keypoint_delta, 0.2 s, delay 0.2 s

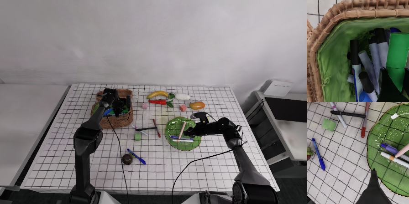R 215 701 360, -50 82 28, 83 36 42, 44. L -201 791 556, 3 98 19, 11 19 -98, 21. Camera 894, 2 78 63, 100 -3 0

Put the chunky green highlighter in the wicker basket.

R500500500496498498504501502 L507512505498497513502506475
